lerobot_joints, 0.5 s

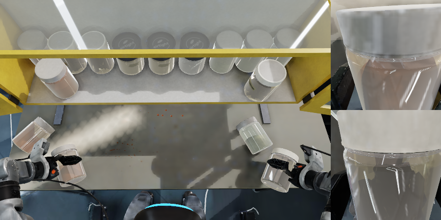R joints -30 -94 25 37 97 81 30, 226 -346 87, 36 35 -86, -37 -79 -48, 79. L joints -25 98 -26 31 -99 80 -34, 202 330 75, 30 -43 -85, 36 -77 52, 80. Camera 90 7 805, 41 3 -91, 6 -100 0
{"right_j1.pos": -29.8, "right_j2.pos": -94.4, "right_j3.pos": 24.8, "right_j4.pos": 37.4, "right_j5.pos": 96.8, "right_j6.pos": 80.8, "right_j7.pos": 30.3, "right_grip.pos": 96, "left_j1.pos": -25.3, "left_j2.pos": 97.8, "left_j3.pos": -25.9, "left_j4.pos": 30.9, "left_j5.pos": -99.2, "left_j6.pos": 80.2, "left_j7.pos": -33.8, "left_grip.pos": 97}

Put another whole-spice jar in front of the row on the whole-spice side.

{"right_j1.pos": -28.7, "right_j2.pos": -96.9, "right_j3.pos": 23.1, "right_j4.pos": 35.4, "right_j5.pos": 99.9, "right_j6.pos": 80.7, "right_j7.pos": 29.6, "right_grip.pos": 61, "left_j1.pos": -24.9, "left_j2.pos": 99.7, "left_j3.pos": -24.5, "left_j4.pos": 29.2, "left_j5.pos": -101.8, "left_j6.pos": 79.6, "left_j7.pos": -33.6, "left_grip.pos": 61}
